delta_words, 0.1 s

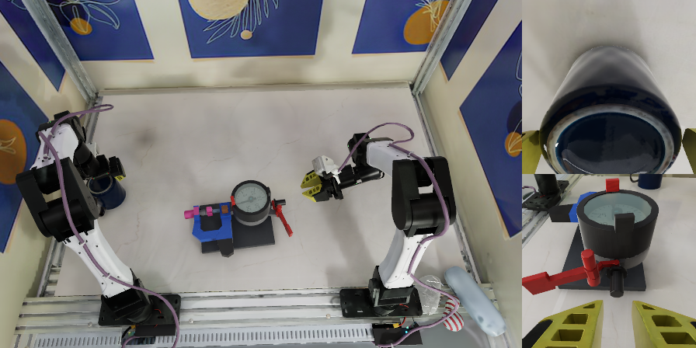R 109 853 453, -92 35 -15, -16 1 99, 17. L -468 899 500, 0 100 -1, 91 0 41, 92. Camera 977, -1 86 51, 100 1 0

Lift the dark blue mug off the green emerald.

R right 0 tipaway 0 close 1 L down 2 away 1 tipaway 0 open 1
